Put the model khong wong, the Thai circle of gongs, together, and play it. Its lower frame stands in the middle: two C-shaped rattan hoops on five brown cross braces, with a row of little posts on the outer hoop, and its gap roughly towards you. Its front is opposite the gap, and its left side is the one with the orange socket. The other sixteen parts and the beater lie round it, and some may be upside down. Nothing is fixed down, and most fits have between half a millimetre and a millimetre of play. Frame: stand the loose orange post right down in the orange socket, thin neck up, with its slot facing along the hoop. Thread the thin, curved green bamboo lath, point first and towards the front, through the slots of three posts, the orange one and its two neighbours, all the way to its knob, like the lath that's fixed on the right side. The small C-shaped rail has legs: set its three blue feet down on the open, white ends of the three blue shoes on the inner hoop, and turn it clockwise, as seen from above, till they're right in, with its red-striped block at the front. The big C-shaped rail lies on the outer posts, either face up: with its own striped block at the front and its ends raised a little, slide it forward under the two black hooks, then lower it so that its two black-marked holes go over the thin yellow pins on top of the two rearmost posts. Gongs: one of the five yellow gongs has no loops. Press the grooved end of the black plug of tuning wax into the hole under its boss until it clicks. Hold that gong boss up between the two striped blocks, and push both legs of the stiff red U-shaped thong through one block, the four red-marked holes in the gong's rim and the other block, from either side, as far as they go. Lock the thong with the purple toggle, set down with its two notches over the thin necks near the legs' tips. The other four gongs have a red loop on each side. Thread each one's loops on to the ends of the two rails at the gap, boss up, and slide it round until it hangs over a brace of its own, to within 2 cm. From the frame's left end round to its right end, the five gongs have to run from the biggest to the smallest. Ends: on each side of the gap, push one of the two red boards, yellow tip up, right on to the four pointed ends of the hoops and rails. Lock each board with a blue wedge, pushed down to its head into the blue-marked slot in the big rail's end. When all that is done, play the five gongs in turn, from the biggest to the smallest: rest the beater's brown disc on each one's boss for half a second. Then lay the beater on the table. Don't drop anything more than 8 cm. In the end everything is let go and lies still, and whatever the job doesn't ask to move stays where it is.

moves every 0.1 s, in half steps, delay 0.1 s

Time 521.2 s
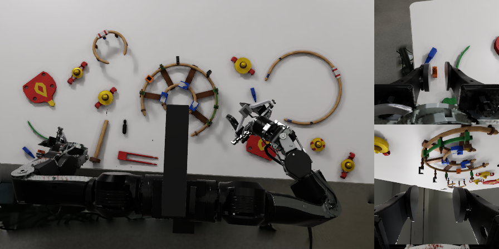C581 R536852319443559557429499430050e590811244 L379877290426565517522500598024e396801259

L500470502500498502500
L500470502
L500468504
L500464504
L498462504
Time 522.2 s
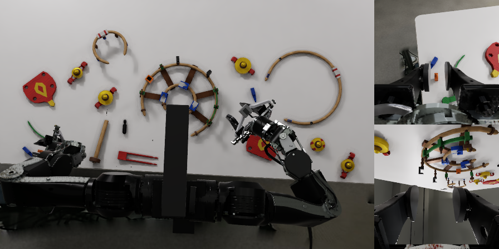C581 R536852319443559557429499430050e590811244 L380863289425564515521501598030e393791258

L498464506502500500508
L496462506
L496460508
L496462508
L498468506
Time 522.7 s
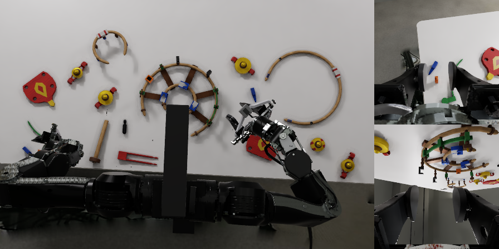C581 R536852319443559557429499430050e590811244 L381856289425564515521501598037e392785257

L498480506
L498490506
L498494506
L500494504
L500494504
L500496504
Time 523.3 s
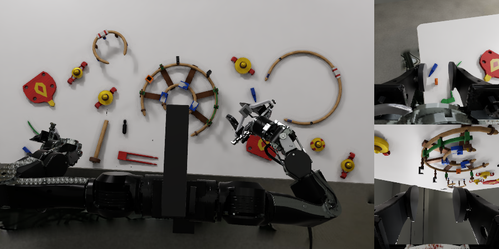C581 R536852319443559557429499430050e590811244 L380854289425564516521501598037e392783257

L498496504
hold
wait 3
L498504498500498500500e500502500
L494510490500488496500e500504500
L489520480500476490500e500506500
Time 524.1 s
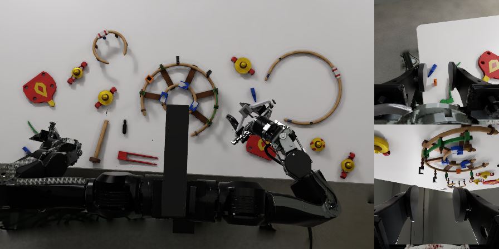C581 R536852319443559557429499430050e590811244 L380854289425565514519500598037e392783257

L485530473499466486500e500508498
L485540465499456482500e502512498
L488546462501446476500e502516496
L494548464505438472500e502516494
L501548470511432470500e502516492
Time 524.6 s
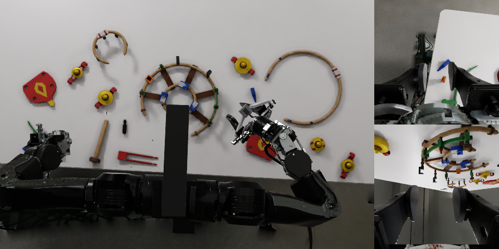C581 R536852319443559557429499430050e590811244 L377862282438578487478499598037e392785256

L509548478517428467500e502516492
L514544489523426467500e502516490
L512536503527426469500e501516488
L509530514529428471500e501514488
L505522522531432473500e501514488
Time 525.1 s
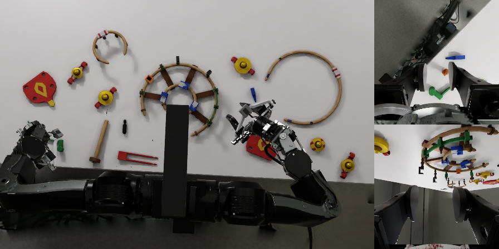C581 R536852319443559557429499430050e590811244 L381871283478595479424497565037e392788254

L497514528531436477500e501512488
L491508530529444481500e501512488
L487506525523452485500e502510490
L487504519520464489500e502508492
L488504508512478496500e502506494
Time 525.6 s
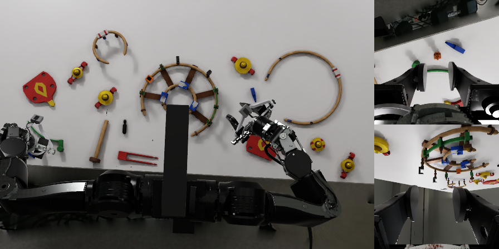C581 R536852319443559557429499430050e590811244 L380872291500600498404501527037e393789252

L494504500504490498500e500504496
L500506494
L500506494
L500504496
L500504496
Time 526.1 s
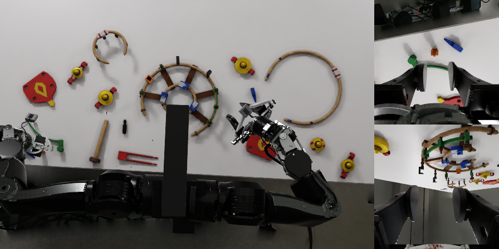C581 R536852319443559557429499430050e590811244 L379872292501600501403501522037e393790251

L500504496
L500504496
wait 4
L500510500
L500518500
L504522500
L504520502
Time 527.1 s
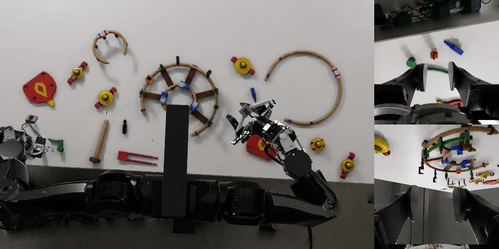C581 R536852319443559557429499430050e590811244 L379875291501600500402501522037e393793251

L502518502
L502516502
L502512502498500500500
L502510502
L502510504
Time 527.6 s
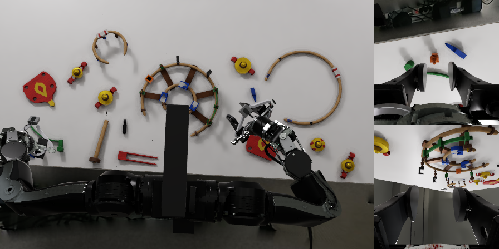C581 R536852319443559557429499430050e590811244 L379879291501600500402501521037e395797251

L500510504
L502510502
L502508502e498498508
L502508502e498496508
L498504504
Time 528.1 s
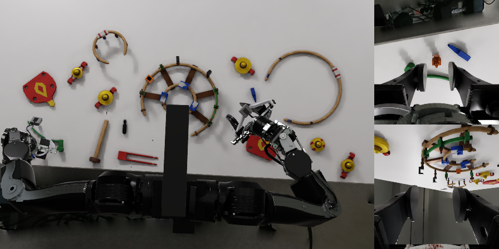C581 R536852319443559557429499430050e590811244 L381882290502600498403503522037e395799252

L492500508
L496502506
L498504504
L500504504
L500504502
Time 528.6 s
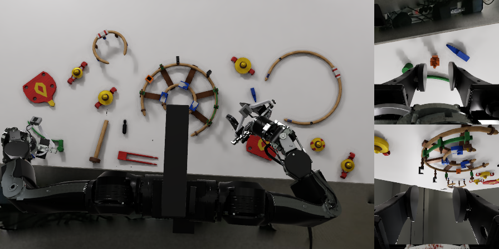C581 R536852319443559557429499430050e590811244 L379882291501600499402501521037e396800253

L500504504
L502504504
L502504504
L500504502e498494508
L500506502e498494508
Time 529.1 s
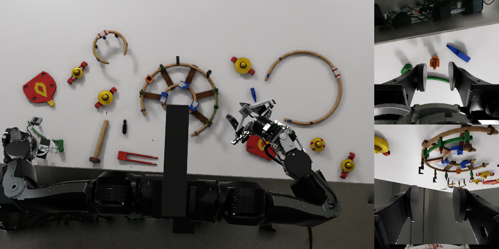C581 R536852319443559557429499430050e590811244 L380884291501600499402502522037e396801253

L498502502
L494498508
L494498506
L496498504
L496496502502500502462
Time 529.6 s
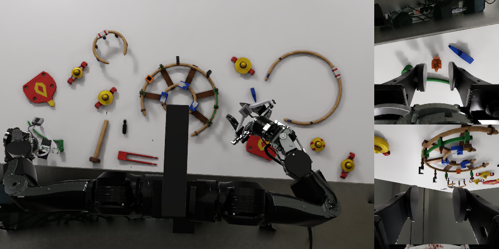C581 R536852319443559557429499430050e590811244 L380885291502600499402502522030e396801254

L498496502502502500462
L498498500500500500476
L498498502500500500485
L498498502500500500485
L500498502500500500485
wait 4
L500488500
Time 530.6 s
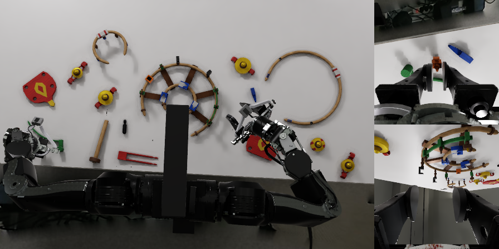C581 R536852319443559557429499430050e590811244 L380885291501600499402502522015e396800254

L500476500
L498468498
L496466498
L496468496
L498474496
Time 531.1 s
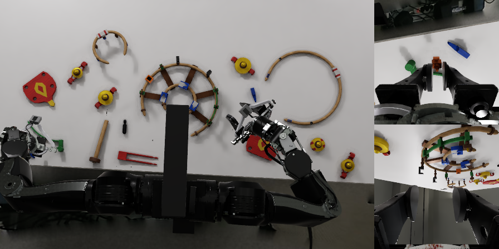C581 R536852319443559557429499430050e590811244 L380878291502600500402502522015e394794254

L498474496
L500470500
L498468500
L498468500
L498468498
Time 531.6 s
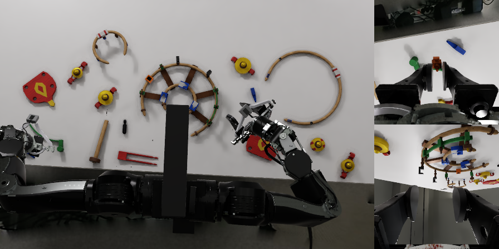C581 R536852319443559557429499430050e590811244 L380871291502600499402502521015e392787254

L498472498
L496484498
L498496498
hold
L502502498
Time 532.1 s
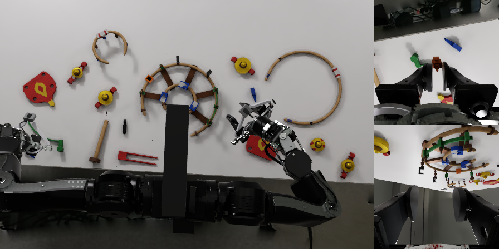C581 R536852319443559557429499430050e590811244 L380868291501600499402501522015e392781255

L502502498
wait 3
L502502502e500506500
L504504508500498500490e500512498
L511508518502494502490e502520500
L519512529504490502490e502528500
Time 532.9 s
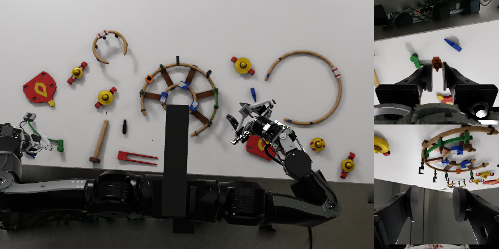C581 R536852319443559557429499430050e590811244 L380868292500600500402500519015e392783255

L532514539504490500490e504536504
L540512554506490498490e506542510
L551508570508490498490e509546518
L561502581510490496490e511548528
L572492593510492494490e514546537
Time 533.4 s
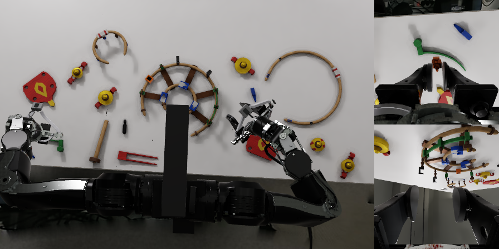C581 R536852319443559557429499430050e590811244 L388870303498600502400498509015e393791258

L578482599510494494490e516542549
L583468607510496494490e518534557
L585456607510498496490e521526563
L584444605512498496490e521518567
L582436597512500496490e523508567
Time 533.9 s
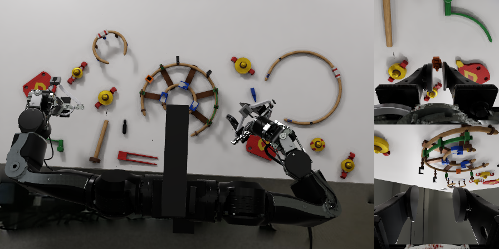C581 R536852319443559557429499430050e590811244 L406864325501600506400501502015e397798270

L576434585510502498490e523500565
L567436571508504498490e520494559
L556442558506504498490e518490549
L542452542e514490537
L527468529504502500490e509492524
